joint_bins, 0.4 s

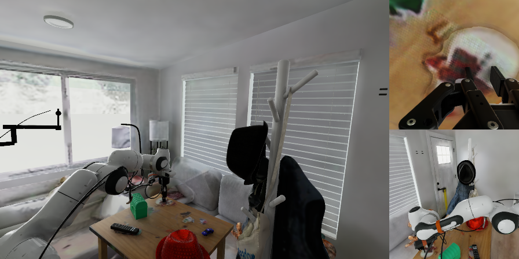R joints 15 45 8 -63 -7 108 55, 716 243 15, -1 -1 -100, 52 85 -1, 30. Camera -38 -744 647, 72 69 -12, 69 -72 3

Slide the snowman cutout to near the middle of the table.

116 96 129 74 130 150 121 85
